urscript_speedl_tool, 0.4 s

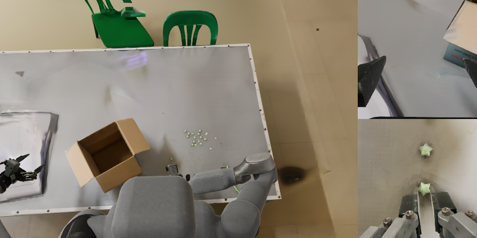R -13 1434 280, -8 94 33, 97 0 24, 15. L -617 1179 305, 38 59 71, 87 3 -49, 88. Camera 1453, 1 92 39, 100 -1 0

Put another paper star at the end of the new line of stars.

speedl(in_tool([-0.002, 0.001, 0.007, 0.00, 0.00, 0.00]), a=5) # right
rq_move(216) # right
speedl(in_tool([0.000, 0.000, 0.000, 0.00, 0.00, 0.00]), a=5) # left
rq_move(0) # left
